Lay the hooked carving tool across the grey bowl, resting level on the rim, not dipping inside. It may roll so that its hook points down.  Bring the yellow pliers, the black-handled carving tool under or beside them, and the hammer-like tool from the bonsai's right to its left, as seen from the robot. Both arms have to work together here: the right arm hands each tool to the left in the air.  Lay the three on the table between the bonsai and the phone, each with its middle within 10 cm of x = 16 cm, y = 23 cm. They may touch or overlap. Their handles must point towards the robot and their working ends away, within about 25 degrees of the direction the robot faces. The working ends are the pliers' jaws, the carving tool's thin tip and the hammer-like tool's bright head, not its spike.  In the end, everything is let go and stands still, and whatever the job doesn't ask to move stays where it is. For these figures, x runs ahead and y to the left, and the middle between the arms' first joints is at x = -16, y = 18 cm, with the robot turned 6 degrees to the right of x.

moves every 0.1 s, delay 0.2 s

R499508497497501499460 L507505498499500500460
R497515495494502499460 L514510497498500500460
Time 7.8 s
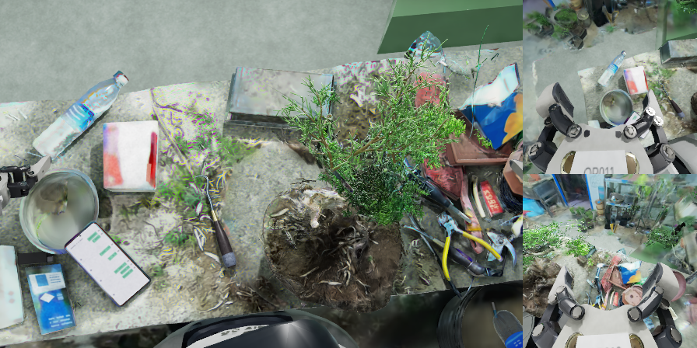C576 R599721321456527586589501545126e611757210 L401743325513557581598502482126e388752209

R495531489488504498460 L530522493495501500460e495494493
R493543485484506497460 L541531490492501499460e493492493
R491553485482506497460e498491473 L550538489490502500471
R490558487480505497466e502485473 L554539491489502499486
R492563488479505498481 L557539491489503498500e497498518
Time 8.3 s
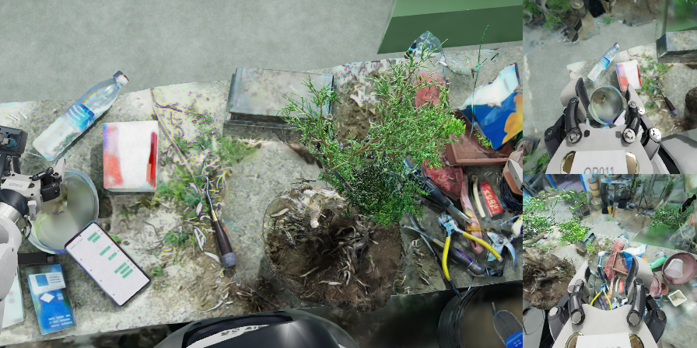C576 R597736316463544582592506538058e609757205 L413752322513563576599500484062e387751208

R492563490480504498493 L557538491490503498500e498498521
R492563490480504499500 L554538488491504498500
R493562489480504499500e516476495 L555538484492504497500
R493559482479504498500e519471497 L554538481493502498500
R493558474476505496500 L555537478494502498500e513510510
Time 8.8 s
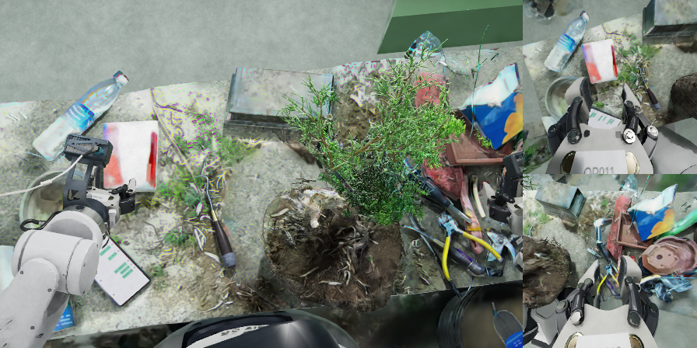C576 R594767312472571564596515525032e611751198 L440772316517575564598494481054e389752215

R489546465476506494500 L556535476494500500500e514510514
R486535457477506493500 L554534476495499502500
R483524456480506492500e517469506 L555531476495500502500
R484519457481506491500e520465513 L550531477494499503500
R489517470486503494500 L534525485496499502500
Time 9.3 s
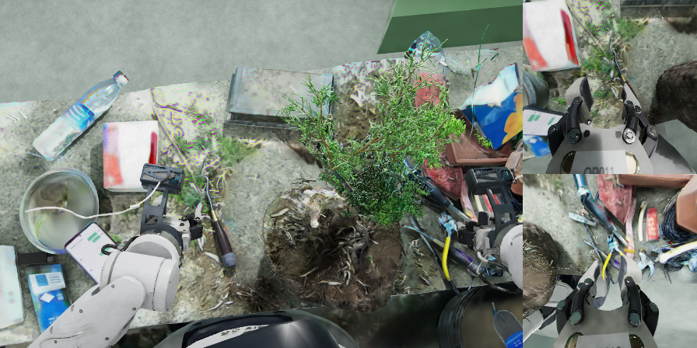C576 R590791295486593533599513505032e618740199 L466790306514580558599494484054e398760221

R493516485492501497500 L519521491
R498510494496500498500 L506512497e512508491
R500504498e503493504 L502505497e509506492
Re502494501
hold
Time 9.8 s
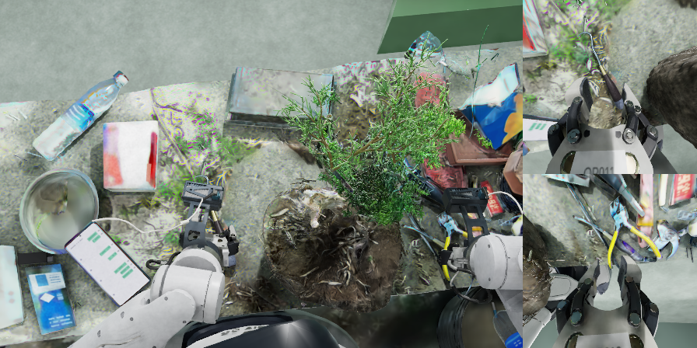C576 R585798285494598516600506499032e624731204 L478799300512583554599495486054e408765222

hold
hold
R499508499 L500502499498494500500
R498517497 L501503498496489499500
R498525494 L505512498496489498500e528512489
R498528494498500500500 L505521498496489498500e533514479
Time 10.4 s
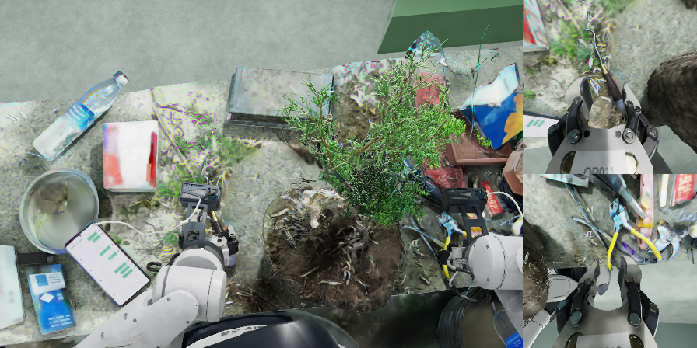C576 R585800285494598517600506499032e624730204 L477800300508584553600495492054e411766221

R499522496 L503527495496493498500
R500514498 L501524498
R500506500 L500518499e517505481
L500512499e521505480
R499500500500500500468 L500507498499499500460
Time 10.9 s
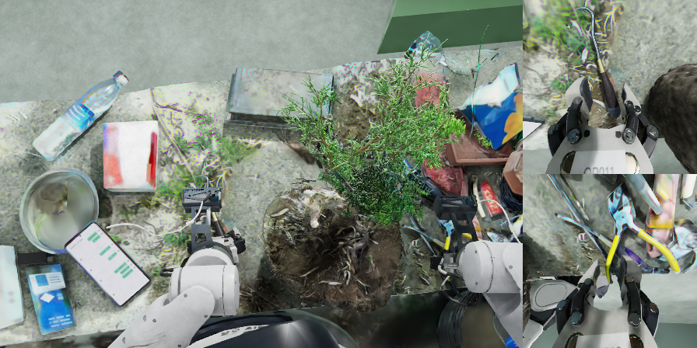C576 R585810283494599515600506499032e625729206 L479810300504586551600494503054e421770215

R499500500500499500468 L499503500499499500460
R499500500500499500482 L500500500500500500460
R500500500500500500488 L499500500500500500478
R500500500500500500488 L500500500500500500479
R500500500500500500488 L500500500500500500479
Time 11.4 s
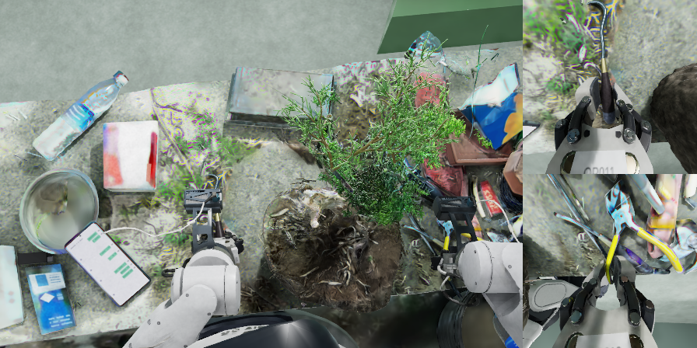C576 R585810283494599515600506499013e625729206 L479811300504586550600493504021e425771210

L500500500500500500479
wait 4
R500496500 L500498500
R500491500 L499496500
R498474504500503507490 L499485501e510502494
R495459509500507514490 L498476501501501500490e514502493
R491453524503511519490 L489469503504504496490
R486454532503513522490 L477467506507507493490
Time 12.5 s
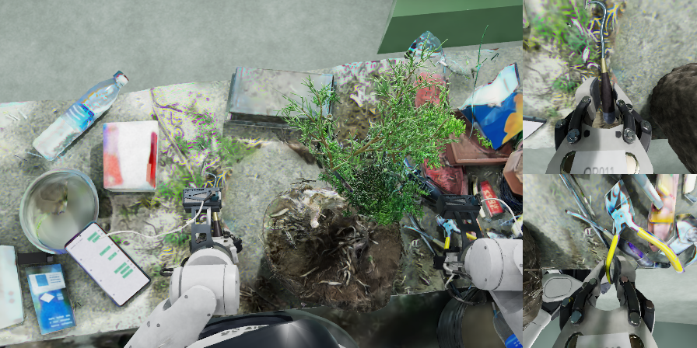C576 R583801284484598513598517495013e624731205 L478806299504586550600494503021e424771208

R484459537504513523490e502504511 L461475511510508493490
R482463538505513524490e503501512 L454484512510509493490
R483471537504512525490 L448488510509508495490
R481475538504511526490 L447486510509507496490
R480482538504510527490 L449481507506507499490
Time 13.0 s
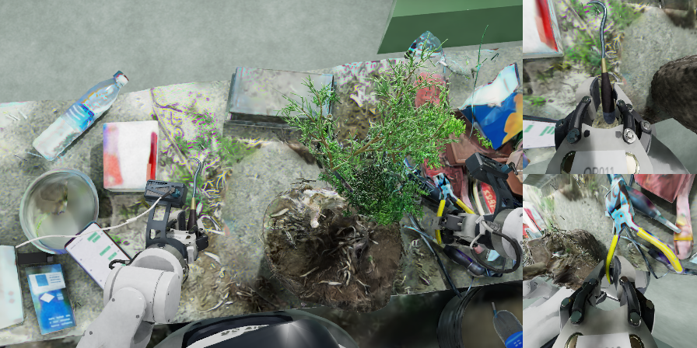C576 R573782299450583525581555478013e623735207 L465796303524577558597481485021e412766201

R479486538504509528490 L450475506503506502490
R478492537502508529490 L454469506502505506490
R475494537502507530490 L455468504500505508490
R468497535499504528490 L455472503499506508490
R461499533496501527490 L451477503499505510490
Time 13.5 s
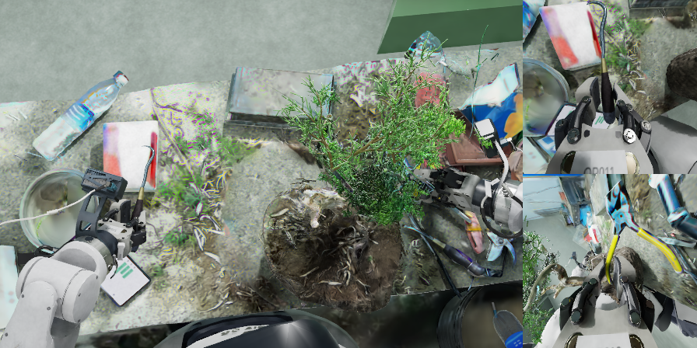C576 R562773319421546541538588472013e620744215 L442785305532575558594483470021e396757196

R451497529492497523490 L448489501498504509490e468469501
R444497525488493520490 L447497501498505507490e469465497
R442490523488492519490 L445508499497505507490
R442486523488493519490 L447512499497504506490
R448480524490497520490 L455513499497503505490
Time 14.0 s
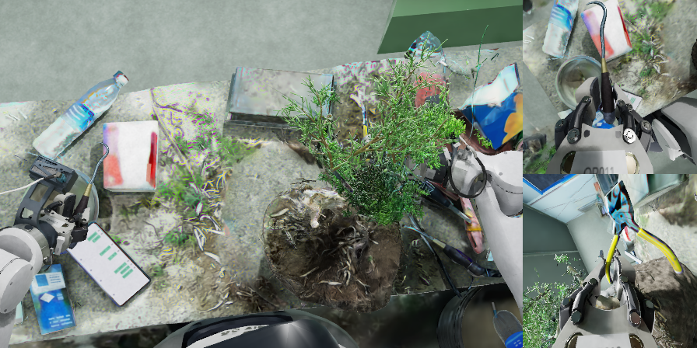C576 R539773334407515535499591458013e610758233 L419778306529581552591494459021e383744198

R455478526492500522490 L462513499498503504490e489483499
R469483520494501517490 L477512499498503502490e492487499
R479489513496501511490 L486512498
R491493507499500505490 L496507500
R496497502 L498503500
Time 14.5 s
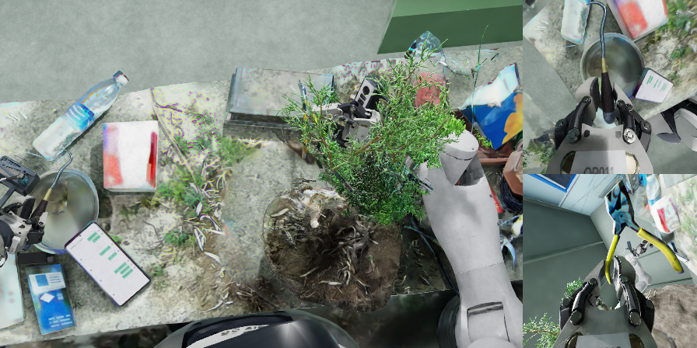C576 R517765345406489532472578444013e592769247 L401784305526584547588499453021e378737197

R499498500
R499498499
R499498499
R499498499
R499498500
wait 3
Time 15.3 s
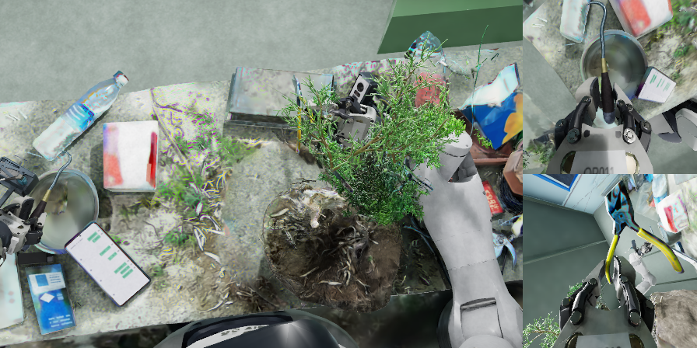C576 R516764346406486531470577444013e590769248 L400785305526585547588498453021e378738197

hold
L502506500
L503512501
L505518500
L504519500
L503515499
L502509499
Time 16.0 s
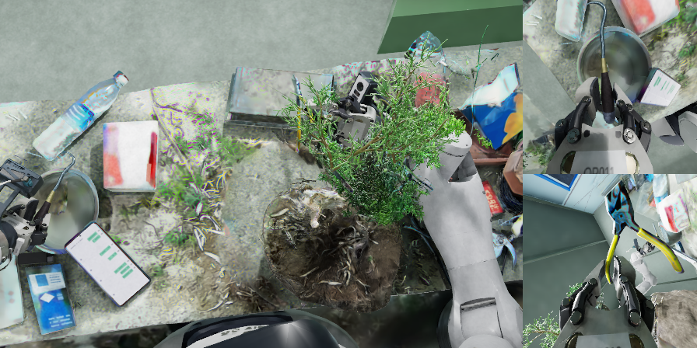C576 R515764346406486531470577444013e590769248 L401791306526584547588499453021e379739197

L501504500500500501523
L501502500500500501523
L501500500500500500518
hold
hold
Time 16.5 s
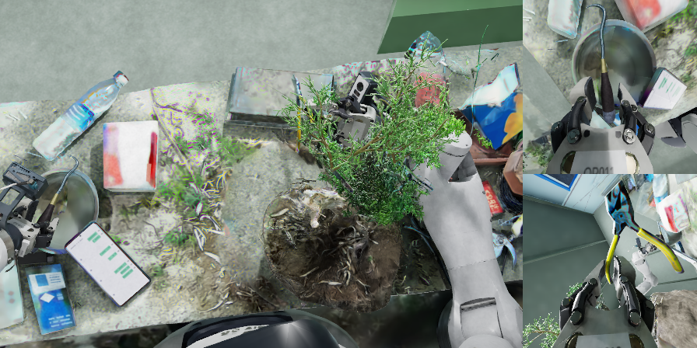C576 R515764346406486531470577444013e590769248 L401794306525585547588500453041e380741197

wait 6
L500495500
L500490500
L509476506497499493500
L519464511494497486500
L532471523493496482507
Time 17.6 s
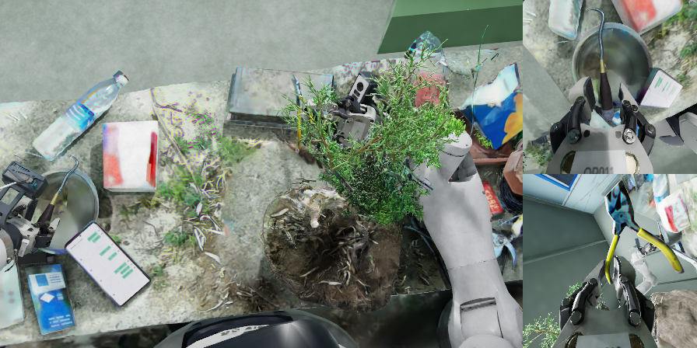C576 R515764346406486531470577444013e590769248 L404790305530585544589492454043e380741201

L545485528491496479507
L553495530490496478500e505508545
L554496532491496479500e509508543
L553498530492496480500
L556497530493495479500
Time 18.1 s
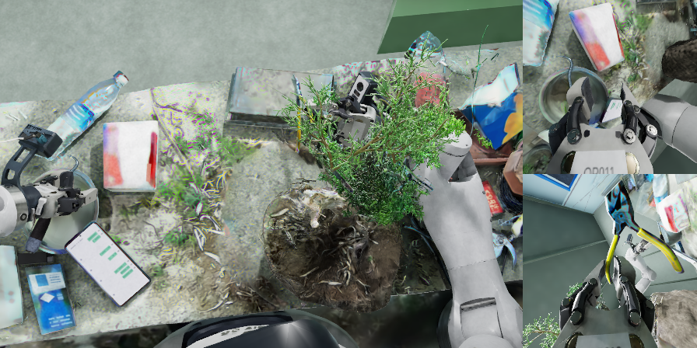C576 R515764346406486531470577444013e590769248 L427781318557575534582453466049e382745218

L556497529495493478500
L556496529496492477500e527519521
L556496527496492478500e529518518
L556497526496492479500
L558496526495491479500
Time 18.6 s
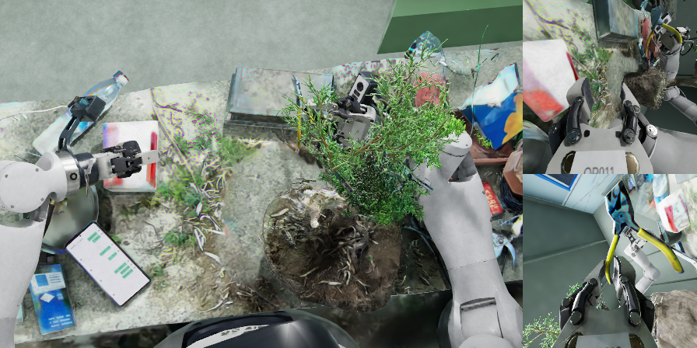C576 R515764346406486531470577444013e590769248 L454779331577553536562424480049e394754231

L557496527494490480500
L558495527495491480500
L558496526494491480500
L555497525494491481500
L552497524494492482500
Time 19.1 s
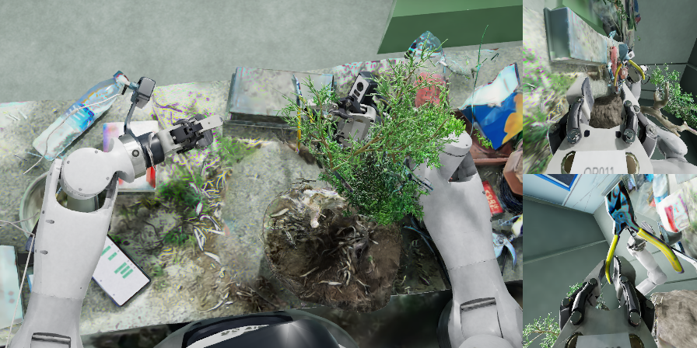C576 R515764346406486531470577444013e590769248 L486776347584524548528404498049e416763239

L538500519496495488500
L526502514498498494500
L511502508
L504500502
hold
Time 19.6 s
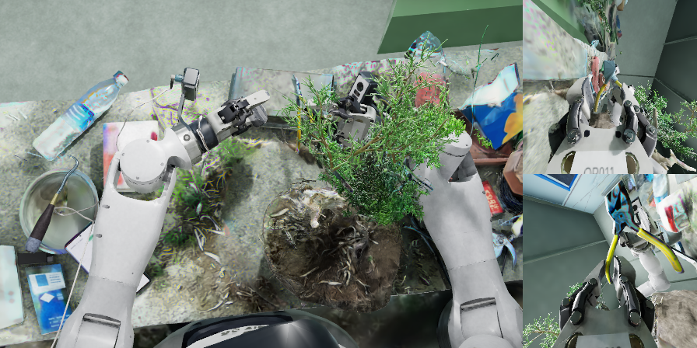C576 R515764346406486531470577444013e590769248 L504775355584511553510401506049e432764244

hold
L510501506
L520501511501499499500
L530501515
L533503517501500499500
L525502514
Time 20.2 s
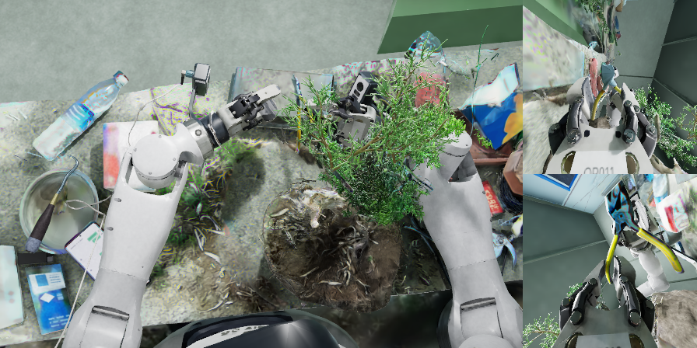C576 R515764346406486531470577444013e590769248 L509775358583510554509401505049e436763247

L515503509
L506502505500500500460
L503500501500500500460
L500500500500500500464
L501499500500500500471
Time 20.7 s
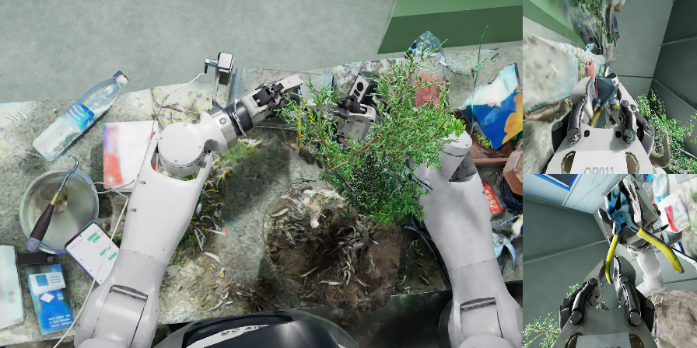C576 R515764346406486531470577444013e590769248 L518776363583509554508400504030e442759254

L501500500500500500471
L501500500500500500471
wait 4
R500501499500500500522
R500501499500500500522
R500500500500500500517
hold
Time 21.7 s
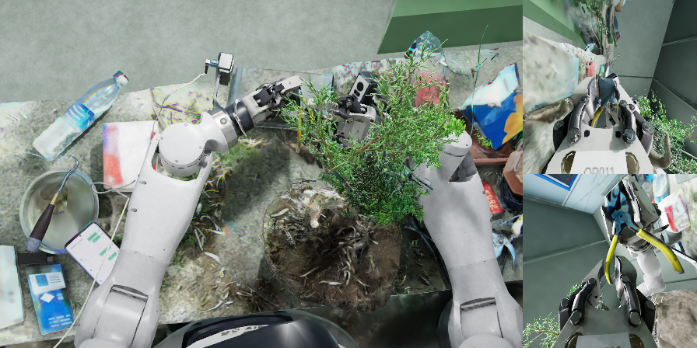C576 R515764346406486531470577444031e590769248 L518776363584509554508400504030e442759254

hold
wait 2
R509502497501500499500 L493499497
R518503494502500498500 L488499493501500501490
R534508486508499492500 L480502484503500506490
R544511479515498486500 L475504477505501510490
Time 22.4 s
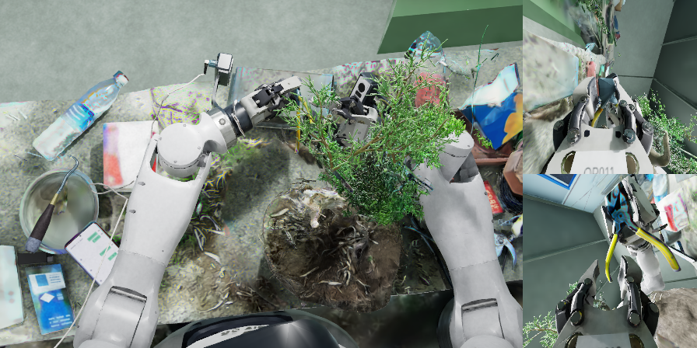C576 R519764345406487531471578445034e594768246 L516776362583509554509400504030e439760251

R550514475518499483500 L473509468509501513490
R549514471520500482500 L473513463511502516490
R548515469520500481500 L474517460510502517490
R547515467519499481500 L474515461509501517490
R546515466519497480500 L475516461508500517490
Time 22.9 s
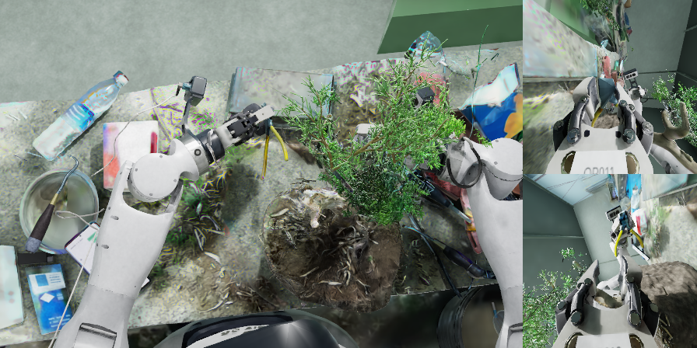C576 R542770331404506528499597476034e609759236 L501781347580522556534407488030e426766237

R544515466519496479500 L476515461508500518490
R540514466518494478500 L477514461506499520490
R537513465517493477500e519466471 L478513462504498521490
R532510467516490476500e515469475 L481510463503498521490
R528511467514488474500 L481510464502497522490
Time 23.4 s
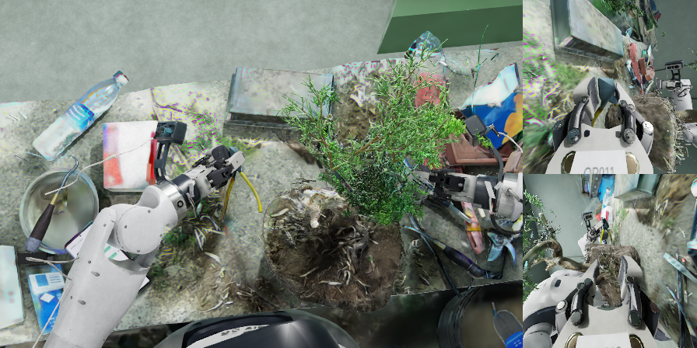C576 R564777314409533526537592513034e620746220 L486790329566542562566428479030e410766220

R524510470513487475500 L482508465501497522490
R522509472513486476500 L483508465500497522490
R522510474513484475500e504483483 L482507465499497522490e485491489
R522511476512484475500e504481482 L482506464498497522490e486491493
R522515475511483475500 L479504464496497521490
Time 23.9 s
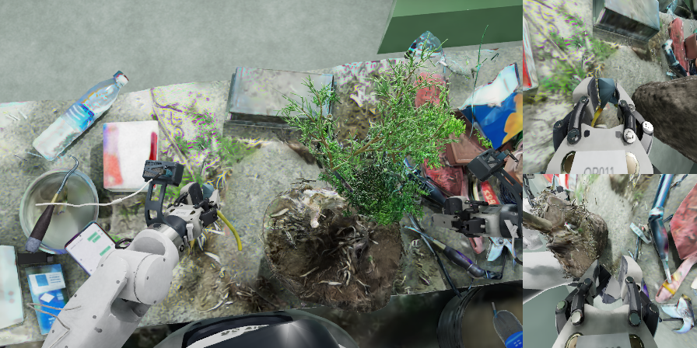C576 R577784299428567518567559546034e622739209 L473795313537564567592463484030e399760212

R522516476512483477500 L477503464495498520490
R522516478512482477500e495492476 L478503471495500518490
R522517478512482477500e495489474 L481506474495501515490e497498496
R520518479511483478500 L489510486497500509490e509507486
R517519481511485480500 L499515492497499503490
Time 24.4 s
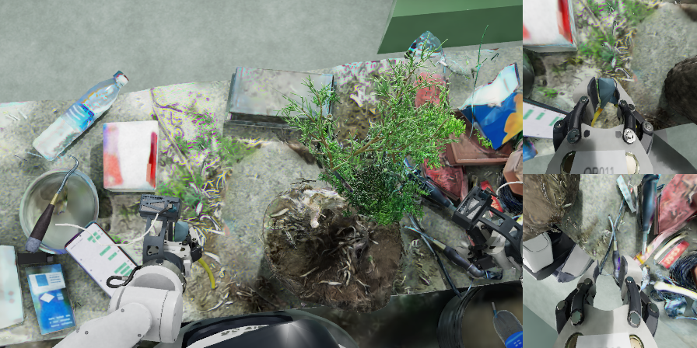C576 R589792288457589517565517574034e620736199 L461797299510577564599495489030e392756212

R508516489508489487500 L500510498
R500514495505494494500e495496488 L500504498e509506488
R499508499503497498500e502490495 Le508505488
R499504496 L500501498
hold
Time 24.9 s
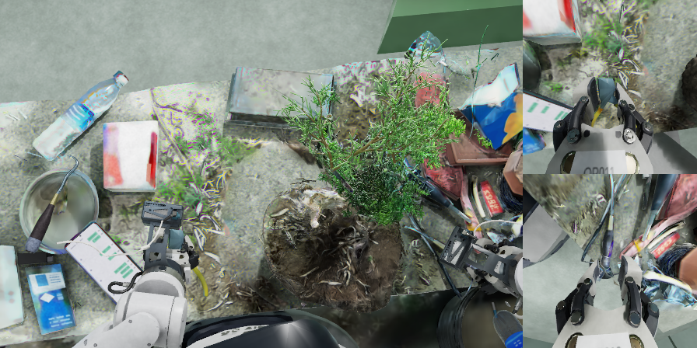C576 R595800282478595524550489586034e615737189 L459801296505579562599501490030e396758208

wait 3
R500509501496501499506 L500508499496500501490
R500517501493501498506 L500516500492499501490
R499524500493501499500 L499520502492499501490
R499526501494501500500 L499521502494499502490e514509500
R499520500496500500500e509493514 L499517501497499501490e513508494
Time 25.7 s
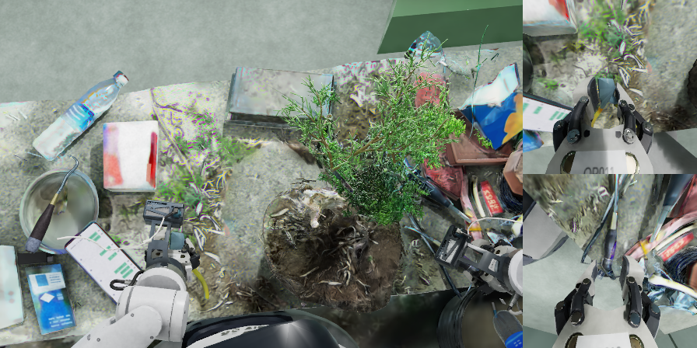C576 R595806282480596518550495586039e618734193 L459807295504584554600501491030e398760208

R499513500e506493508 L500512499
R500507498499500500460 L499506500500500500514
R500503499500501500460 L499502500500500500513
R500501500500500500469 L499501500500500500511
R500501499500500500469
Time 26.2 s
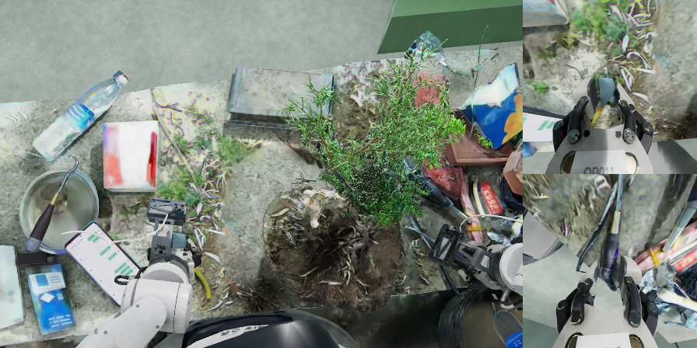C576 R595812282480597515550497586032e621733198 L459811296503585552600502491040e401762207

R500501499500500500469
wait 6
R500496499 L500498500
R500491499 L500495500
R495469499499504507490 L501482501499500498500
R491450499498508513490 L502471503499500496500
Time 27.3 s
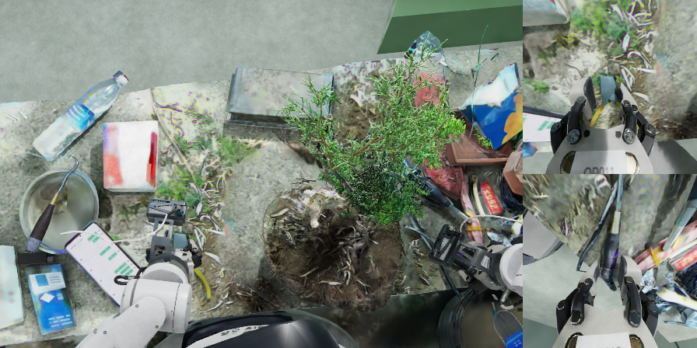C576 R595812282480597514551497586032e621733197 L459811295503585552600502491042e401762208

R489442503501511516490 L506462514498502490500
R484441504502513519490 L509460520496504484500
R480450512503515522490 L507459531496504483500
R477459520504516524490 L508463534495504483500
R476476531504515526490e495520504 L509468537495504482500e499495537
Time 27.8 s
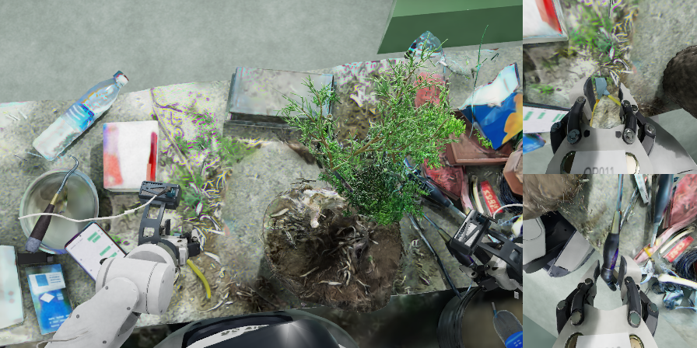C576 R585784283451585521565519574032e619730193 L464795300525587542597479485042e401761215

R476488541505515526490e496526512 L511471537495504482500e497491538
R474498548505514527490 L509477539497502482500
R473505550505513526490 L514481538498501480500
R474512551504512525490 L517491534499499478500e511502514
R473515551503510525490 L519496532501497477500e511503508
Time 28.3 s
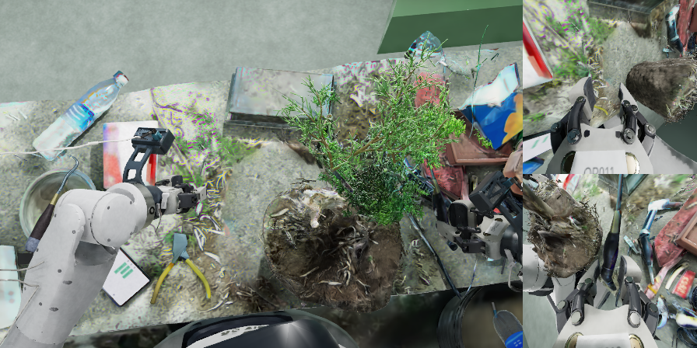C576 R573778304427551545567546558032e618739199 L472782317557575532582445482042e404761229

R470517552501509524490 L518504528501495479500
R467517552500508523490 L520505526501494478500
R458513548495502520490 L520503525500493477500
R451508545491498518490 L520501526499493477500
R445496532487491513490e474530549 L520497526498493478500
